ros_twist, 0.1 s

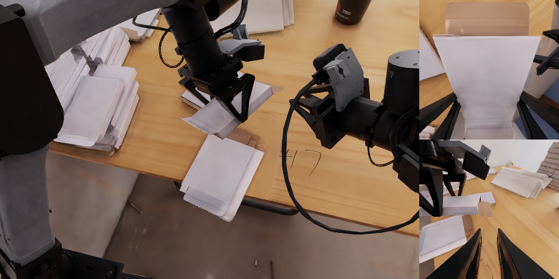R 353 -56 128, 52 72 -46, 81 -59 0, 28. L 325 73 115, -27 -35 -90, -50 -75 44, 87. Camera 40 -10 558, 43 19 -88, 23 -97 -10

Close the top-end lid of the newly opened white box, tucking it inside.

right_twist: {linear: {x: 0.016, y: 0.022, z: -0.017}, angular: {x: 0.00, y: 0.00, z: 0.00}}
right_gripper: {position: 0.026}
left_twist: {linear: {x: -0.004, y: 0.003, z: 0.000}, angular: {x: 0.00, y: 0.00, z: 0.00}}
left_gripper: {position: 0.083}
